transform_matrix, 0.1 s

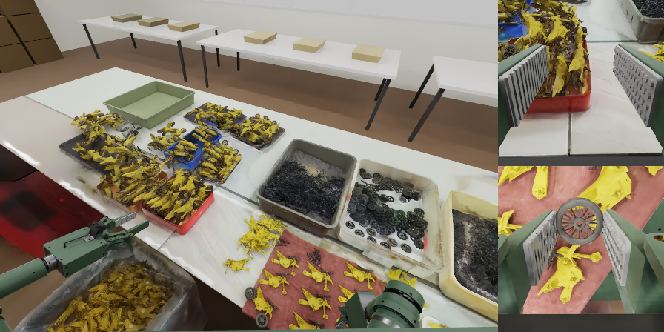R 235 -276 76, 1 -1 -100, -100 5 -1, 37. L 500 335 249, 78 -47 -41, -52 -85 0, 51. Base. Camera 112 1 834, 74 -2 -67, -1 -100 1
right matrix: -0.050 -0.999 0.013 0.235 -0.999 0.050 -0.006 -0.276 0.005 -0.014 -1.000 0.076; gripper: 0.037
left matrix: 0.350 -0.521 0.778 0.500 -0.216 -0.853 -0.474 0.335 0.912 -0.003 -0.411 0.249; gripper: 0.051
base: 0.000 0.000 0.000

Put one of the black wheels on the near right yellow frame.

right matrix: -0.088 -0.996 0.007 0.223 -0.996 0.088 0.004 -0.260 -0.005 -0.007 -1.000 0.060; gripper: 0.033
left matrix: 0.349 -0.521 0.779 0.500 -0.217 -0.853 -0.474 0.335 0.912 -0.003 -0.411 0.249; gripper: 0.053
